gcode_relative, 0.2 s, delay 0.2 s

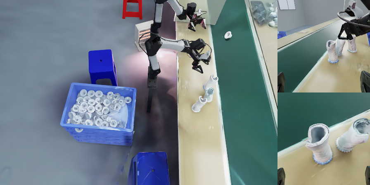R 372 -260 200, 69 -43 -58, -50 -87 5, 95. L 353 89 240, 39 -92 2, -92 -39 1, 90. Camera -53 -1111 1389, -3 46 -89, 100 7 0

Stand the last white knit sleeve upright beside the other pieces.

T1 G91 G1 X0.0 Y0.2 Z-0.4 A-0.4 B0.1 C0.1 S95.0
T2 G91 G1 X0.0 Y0.0 Z0.0 A0.0 B0.0 C0.0 S90.3
